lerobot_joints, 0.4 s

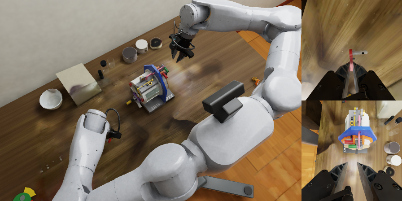R joints 4 -35 -8 -98 26 37 72, 410 -151 256, -1 27 -96, 100 4 0, 23. L joints 46 -16 -18 -108 140 -56 33, 326 270 80, 3 -16 -99, 78 62 -8, 6. Camera -34 286 1134, 35 -23 -91, -56 -83 0
{"right_j1.pos": 4.0, "right_j2.pos": -35.4, "right_j3.pos": -7.6, "right_j4.pos": -97.6, "right_j5.pos": 25.7, "right_j6.pos": 36.6, "right_j7.pos": 71.7, "right_grip.pos": 28, "left_j1.pos": 45.8, "left_j2.pos": -16.0, "left_j3.pos": -18.3, "left_j4.pos": -107.6, "left_j5.pos": 139.8, "left_j6.pos": -56.4, "left_j7.pos": 32.6, "left_grip.pos": 7}

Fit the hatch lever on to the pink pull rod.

{"right_j1.pos": 4.0, "right_j2.pos": -35.4, "right_j3.pos": -7.6, "right_j4.pos": -97.6, "right_j5.pos": 25.7, "right_j6.pos": 36.6, "right_j7.pos": 71.7, "right_grip.pos": 29, "left_j1.pos": -6.7, "left_j2.pos": -32.3, "left_j3.pos": 27.1, "left_j4.pos": -115.6, "left_j5.pos": 117.2, "left_j6.pos": -59.3, "left_j7.pos": 20.8, "left_grip.pos": 0}
